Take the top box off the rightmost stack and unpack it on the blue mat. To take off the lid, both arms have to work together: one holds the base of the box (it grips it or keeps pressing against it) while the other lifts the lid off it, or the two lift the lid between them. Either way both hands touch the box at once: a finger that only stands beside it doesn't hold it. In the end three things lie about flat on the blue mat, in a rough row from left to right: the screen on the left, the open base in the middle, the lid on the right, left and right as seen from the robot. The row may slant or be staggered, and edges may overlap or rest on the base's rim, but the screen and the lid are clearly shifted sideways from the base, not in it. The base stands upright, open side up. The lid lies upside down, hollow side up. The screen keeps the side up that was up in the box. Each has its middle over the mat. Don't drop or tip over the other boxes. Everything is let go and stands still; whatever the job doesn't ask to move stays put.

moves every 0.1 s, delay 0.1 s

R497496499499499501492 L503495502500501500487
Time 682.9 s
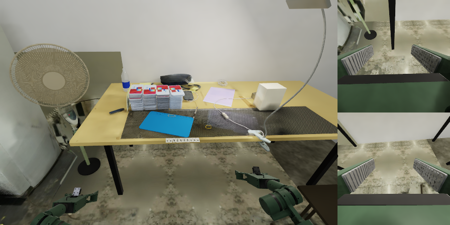C532 R604689392499566576600503498087e611644252 L394707375499570572600502500086e391647237 E500532

R494492498499499503492 L506490504500502500487
R493490499499499503495e520496505 L507488505501503501490
R493491499499498503500e526494506 L507488505501503501500
R494491499499498502500 L507488505500503501500
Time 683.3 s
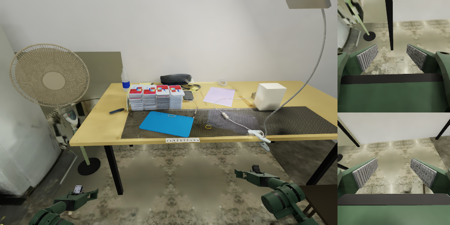C532 R601686392495567574600508500077e615643253 L397703376500569572600502497070e390647238 E500532

R493491499498499503500 L507488505
R492491499498499503500e520493507 L507488505501502500500
R493490499499498503500e526491506 L507488505501503500500
R499495499 L504493503
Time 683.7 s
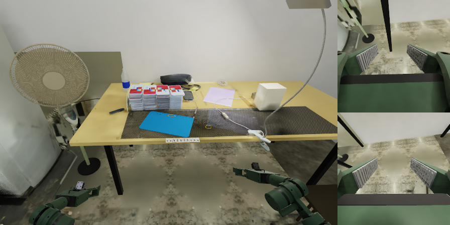C532 R598682391490568572599513502077e622641256 L400698378503569572600503493070e389647241 E500532

R497495499499499502496 L504492503500502501490
R493492498499499503500e514493506 L506489504500502501490
R493490499499499503500e518492507 L507487505500503500492
R494491499499498502500 L507488505500503500500
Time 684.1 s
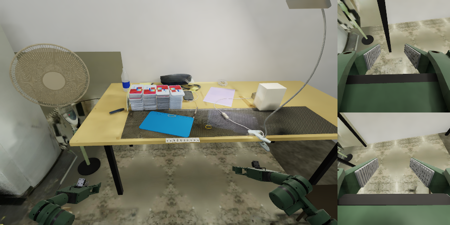C532 R596679390486569571599516504072e628638258 L403694380505569572599503490058e388647243 E500532

R493490499499498503500 L506488506501502501500
R493491498498499503500 L507488505501503501500
R493491499498499503500e511493507 L507488505500503501500
R493490499499498503500e514492506 L507487505500503501500
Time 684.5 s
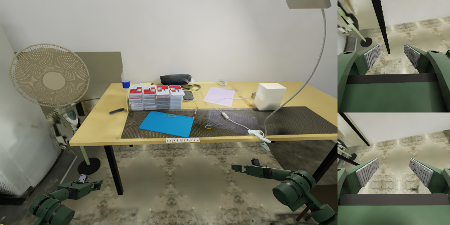C532 R592675390481570569598521505072e630636260 L405690382507569572599505486059e386646246 E500532

R495490499499498502494 L507487505501503500490
R493491499499499503494 L507488505501502500490
R492491499499499503495 L507488505500502501492
R493491498499498503500e509493506 L507487505500503501500
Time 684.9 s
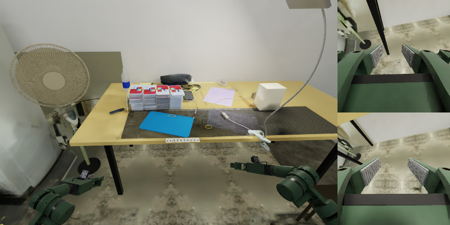C532 R589671389477570567597525507065e634634263 L409685384509569572598506482046e385645250 E500532

R493490499499498503500e511492506 L507487505501503500500
R494491499498499503500 L507488505501503500500
R493491498498499503500 L507488505500503501500
R493490499499499503500 L507488505
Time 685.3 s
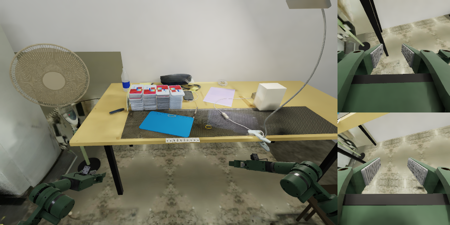C532 R586667388472571565595530509065e636632265 L412680385512569571597507478047e384645253 E500532

R496494500 L504492503
R496495499499499502494e507495504 L504492503501502500489
R493493498499498503494e508493505 L506490504501503501489
R493491499499498503495 L507488505500503501492
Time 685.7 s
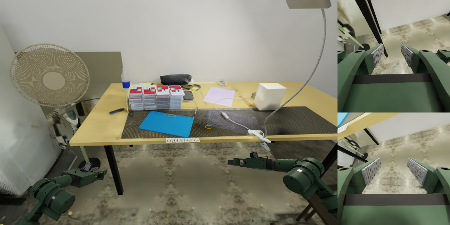C532 R584664388468570564594534510059e637630267 L414676387513569572597508475034e384644257 E500532

R493491499498499503500 L507487505500503500500
R493490499499499503500 L507487505501503500500
R492490499499498503500 L507488505501503501500
R493491499499498503500 L507488505
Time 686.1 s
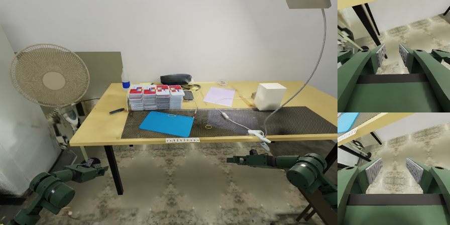C532 R580660387463570561592538512058e638629269 L417671389516568571595508471034e383642261 E500532

R493491499499499503500 L507488505500502501500
R493492498498499503495e505493506 L507488505500503501489
R492491499498498503495e506493506 L507487505501503500489
R494491499499498503500 L507487505501503500492
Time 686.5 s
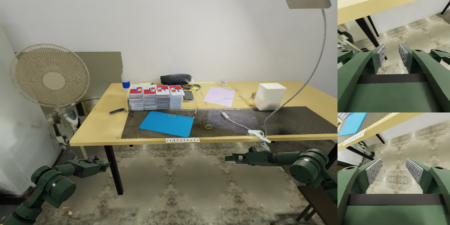C532 R577657386458570559589543513053e639627271 L420666391518568571594509468021e383641265 E500532

R493491499499499503500 L507488504
R493492499499499503500 L507488505500502501500
R492491499499498503500 L508488505500503501500
R492492499498498503500 L507487505501503501500
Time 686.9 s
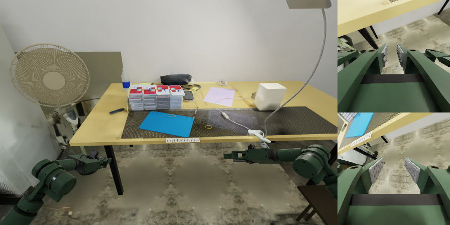C532 R574653386454569556587547514052e639626273 L423661392520568570593510464022e383639270 E500532

R492492499498499503500 L507488505501503500500
R493492499499499503495 L508488505500503500489
R492492499499498503495e505494504 L508488505500503501489
R492492499499498503500e505493505 L508488505501503501492
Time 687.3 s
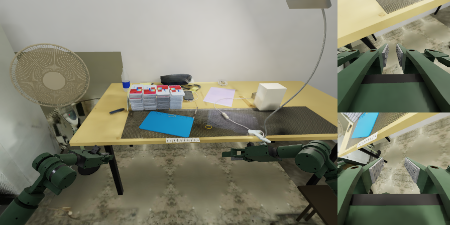C532 R571650385449567554584552515047e639624276 L426657394522568570591511460009e383637274 E500532

R494492499498499503500 L508489504
R493492499498499503500 L508489504500502500500
R492492500499498503500 L508488505500503500500
R492492499499498504500 L508488505501503501500
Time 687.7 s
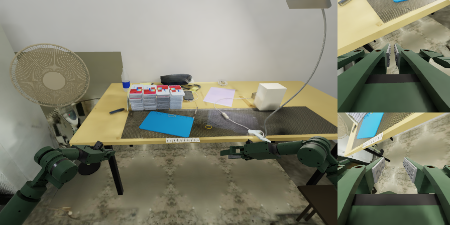C532 R568646385445566551582556516046e640622278 L430652396525568569589512457009e384634278 E500532

R492493499499499503500 L507489505501503501500
R492493499499499503500 L508490505500503501491
R492493499498499503500 L508489505500503501491
R492493500498499503500 L509489505
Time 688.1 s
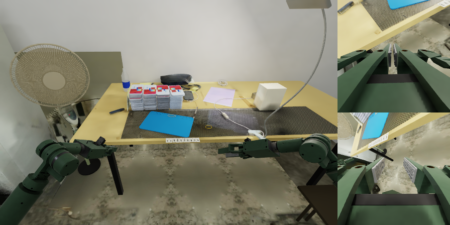C532 R564643384441565549579560516046e639622279 L433648398527568568587513453000e384632283 E500532

R491492500499498503500 L509489505500502500500
R491492499499498503500e502494505 L509489504500503500500
R491493499499499503500e502494505 L509489505501503501500
R493493499499499502500 L509489505501503501500
